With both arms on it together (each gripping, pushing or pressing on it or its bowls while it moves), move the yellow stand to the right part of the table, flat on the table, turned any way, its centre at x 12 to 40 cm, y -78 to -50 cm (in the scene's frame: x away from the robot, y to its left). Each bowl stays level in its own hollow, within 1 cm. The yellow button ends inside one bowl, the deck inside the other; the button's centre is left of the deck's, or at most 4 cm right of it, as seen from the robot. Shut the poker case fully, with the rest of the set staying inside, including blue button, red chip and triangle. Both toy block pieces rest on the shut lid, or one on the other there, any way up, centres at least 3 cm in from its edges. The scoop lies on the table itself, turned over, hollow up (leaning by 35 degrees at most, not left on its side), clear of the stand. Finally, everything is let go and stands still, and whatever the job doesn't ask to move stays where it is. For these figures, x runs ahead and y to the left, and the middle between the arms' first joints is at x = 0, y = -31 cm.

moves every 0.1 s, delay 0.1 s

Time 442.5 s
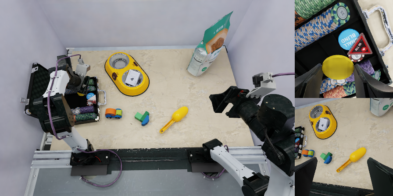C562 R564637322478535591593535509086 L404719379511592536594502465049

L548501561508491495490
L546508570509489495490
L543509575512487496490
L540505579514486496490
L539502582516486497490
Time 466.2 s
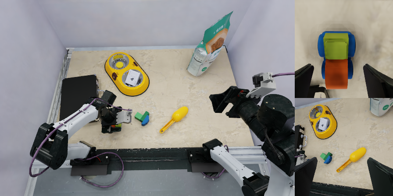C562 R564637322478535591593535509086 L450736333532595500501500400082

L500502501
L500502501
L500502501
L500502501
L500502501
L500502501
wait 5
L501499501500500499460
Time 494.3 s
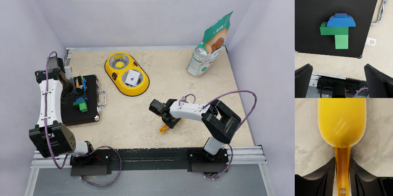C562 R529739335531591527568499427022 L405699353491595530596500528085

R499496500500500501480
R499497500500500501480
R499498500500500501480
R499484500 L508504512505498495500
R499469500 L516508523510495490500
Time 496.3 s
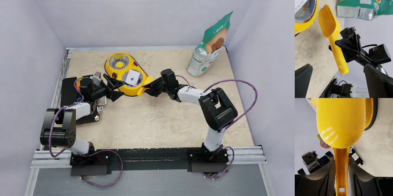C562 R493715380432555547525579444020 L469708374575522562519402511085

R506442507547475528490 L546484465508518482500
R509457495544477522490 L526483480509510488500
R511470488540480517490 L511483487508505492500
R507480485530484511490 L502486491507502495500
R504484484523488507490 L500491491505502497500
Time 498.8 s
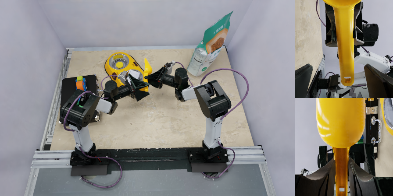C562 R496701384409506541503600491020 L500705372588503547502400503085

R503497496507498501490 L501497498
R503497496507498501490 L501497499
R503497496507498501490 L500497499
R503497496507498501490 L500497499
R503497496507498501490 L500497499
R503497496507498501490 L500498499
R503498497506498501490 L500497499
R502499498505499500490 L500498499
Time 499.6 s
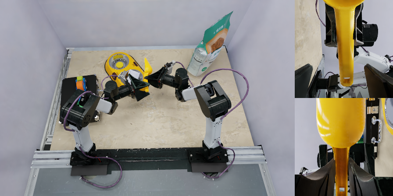C562 R497701384409505540502600494020 L500705372588503547501400503085

L500498499
hold
hold
L500498499501500500460
L500498499501500500460
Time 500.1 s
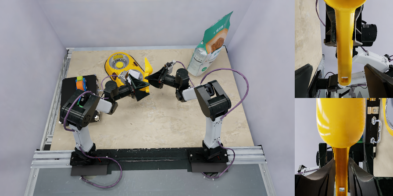C562 R497701384408504540502600497020 L500705372588502547501400502080

L500498499501500500460
L500498499501500500460
L500498500501500500460
R500497500 L499501500500500501473
R499495501 L499503500499500501481
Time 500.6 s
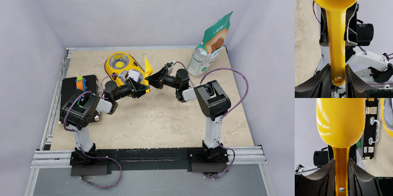C562 R497702383408504540503600498020 L500703372589501547500400501020

R500495501 L499503500499499501481
R500495501 L499503500499499501481
R500495500 L499503500
R500495501 L499503500
R500495501 L499503500
R499495500 L499503500
R499495501 L499503500
R499496501 L499503500
R500495501 L499503500
R499495501 L499503500
R499495500 L499503500
R499495501 L499503500
R500496501 L499503500
R500496501 L499503500
R500495501 L499503500
R500495501 L499503501
R500496501 L499503501
R500496501 L499503501
R500496502 L500503500
R500495502 L500503500
R500495501 L500503500
R499495501 L499503501
R500495501 L499503501
R500495502 L500503500
R500495502 L500503500
R500496501 L500503500
R499495501 L500503500
R500495502499500501532 L500503500
R500496501499500501532 L500503500
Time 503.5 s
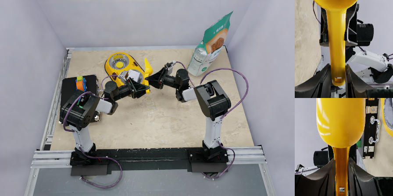C562 R497702383408504539503600498021 L500703372588501547500400501020

R500496502499500501530 L500503500
R500496502 L501496499
R500496502 L502492499503502498490
R500495502 L502491498504503498490
R500496502 L502490498504503497490
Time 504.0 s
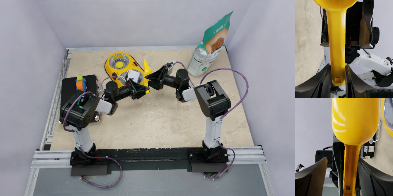C562 R497702383408504539503600498051 L500707372587505549503400505020

R507492498 L502490498504503497490
R515489495 L502490498504503497490
R530483488 L502490498504503497490
R541476481 L502490498504503497490
R550468475 L503495500508503504490
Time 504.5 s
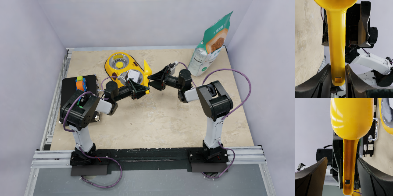C562 R502701382409505540503600496051 L500707372587506549503400505020

R553466472 L504500501512504510490
R551469478499499499500 L505508505519504521490
R548474484497499496500 L506508510525504529490
R533482496495503486500 L503507507531508534490
R521491503495506476500 L499510501532512538490
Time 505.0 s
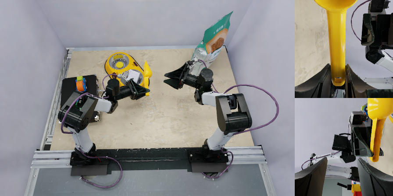C562 R524687377410502544503600502051 L499713373586518548524403494020

R511494513495509469500 L494515491529517540490
R508499519496511464500 L490518485527520542490
R508509524493515461500 L486516479526524541490
R508516525492517459500 L483513473525527540490
R506521521492517458500 L479509468524531538490
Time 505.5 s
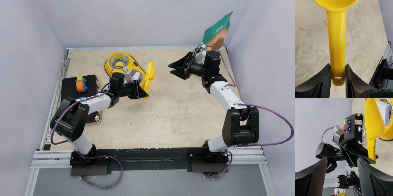C562 R528677385421526555534594504051 L495719370579546542561432459020

R506524521492518458500 L476505464522534536490
R503531520492518458500 L474501460521537534490
R501532520492519458500 L473497457519539532490
R490539518494519458500 L472496453517542529490
R479543518496519459500 L472495450515544527490
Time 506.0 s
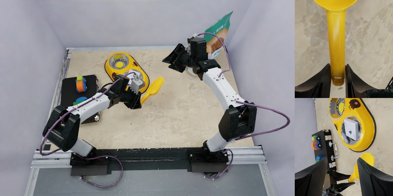C562 R522679393449556565569572493051 L486723355566571525558474423020

R471548513497518462500 L473499446513545525490
R470550510499518464500 L476502442511545523490
R472546509500518466500 L486511445508537518490
R472541509502519468500 L493523447505529513490
R474538509503519469500 L496534463501516509490
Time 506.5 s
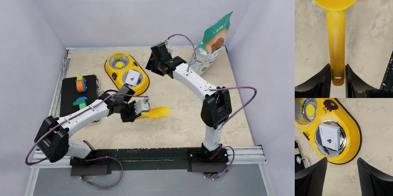C562 R502697397482571568591539484051 L479724335550587506514498401020

R477540507504519469500 L499536480500508504490
R490542502503518470500 L505527498
R502542500503518471500 L511522505502500496490
R516535497502516474500 L513519506501499495490
R521525498503514478500 L513517506501499495490
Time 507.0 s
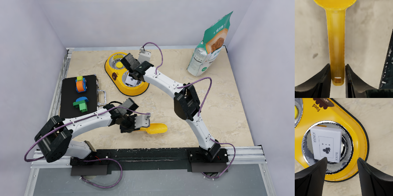C562 R486715399511571570595513472051 L476736326542591500502499400020

R522511498503510484500 L511512504500499496490
R519499498504507488500 L508509501499499497490
R514493497504505491500 L505507500
R512492497503504492500 L503506499
R511493497503504493500 L503505498
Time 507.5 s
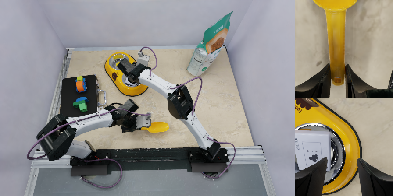C562 R488721400523568569594503466051 L478738328545589503502502400020

R510493496502503493500 L503505497497499499490
R510493497502503493500 L503505497497499500490
R510493497502503493500 L503505497497499500490
R509493497502503493500 L503505497497499500490
R509495496502503493500 L502505497497499500490
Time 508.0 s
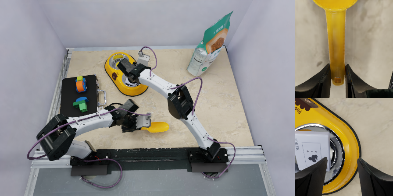C562 R489721400524568569594503465051 L478739328545589503502502400020

R510496496502503493500 L502505498497499500490
R510497496502503493500 L502505498497499500490
R510497496502503493500 L502505498497499500490
R510497496502503493500 L503505497497499500490
R510497496502503493500 L503505497497499500490
R509498496502503494500 L502504497497499500490
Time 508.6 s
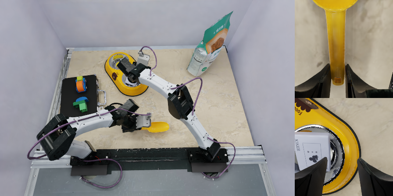C562 R489720400525567570593502465051 L478739328545589503502502400020

R507498497501502495500 L501503497497499500490
R505499498501501497500 L501503497497499500490
R504499500 L501503497497499500490
R503499500 L501503497497499500490
R503500500 L501503497497499500490
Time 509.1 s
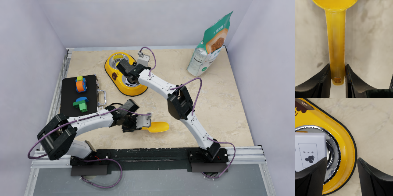C562 R490720399528566570593499463051 L479739328545589503502502400020

R503500500 L501503497497499500490
R503500500 L501502496
R503500500 L500501497
R503500500 L500500497
R503500500 L500500497
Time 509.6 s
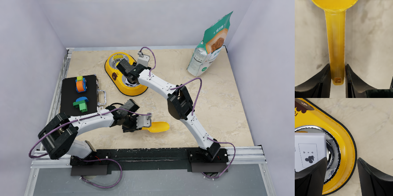C562 R490719399528565570593499463051 L479740328545589502502501400020

R502500500 L500500497498499500535
R502500499 L500500497498499500535
R502500500 L500500497498499500532
R502500500 L500499498
R502500499 L501498498
R502500500 L501498498
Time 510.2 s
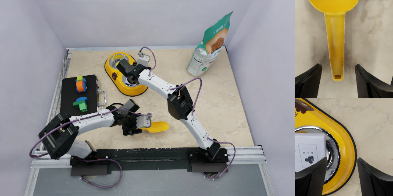C562 R490719399529565570593499463051 L479740328545590502502501400054

R502500500 L501498498
R502500499 L500484498
R502500499 L499470498
R502500500 L494446500
R502500500 L493422506502498496500
R502500499 L471423514504489493500
R502500499 L446436516504482492500
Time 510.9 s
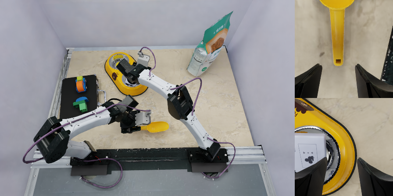C562 R490719399529565570593499463051 L477727329545589503505501400054

R502500500 L425456516502477493500
R502500500 L421465515502477493500
R502500499 L426471518502479491500
R502500499 L432472523504480490500
R502500500 L444471539507481488500
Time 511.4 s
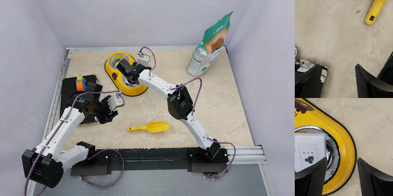C562 R490719399529565570593499463051 L446712339546585526543504410054

R502500500 L456470553510482488500
R502500499 L474476570510486489500
R502500499 L485481582510488490500
R502500500 L499485594512490492500
R502500499 L505486599513487492500
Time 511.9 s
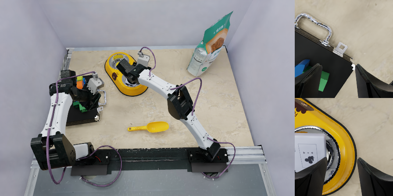C562 R490719399529565570593499463051 L428709358544581539565501424054

R502500500 L510487601513486493500
R502500500 L513487602513485493500
R502500500 L511486604513483494500
R502500499 L509487603513482495500
R502500500 L508486603512482495500
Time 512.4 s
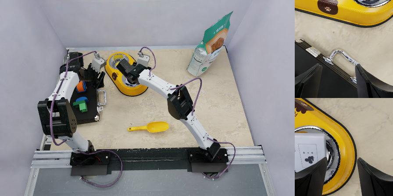C562 R490719399529565570593499463051 L430713392542576549576500435054

R502500499 L508486602512482495500
L508489601512482494500
L507493597511481494500
L506498589510482494500
L505502582509484495500
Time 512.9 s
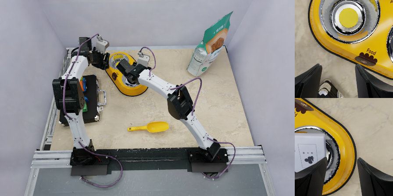C562 R491720399529565570593499463051 L431718427535571561587500451054

L503500566509486496500
L502498553508489496500
R500498500 L502491531506492497500
R500497501 L503483520506495498500
R500497501 L503479510505497498500
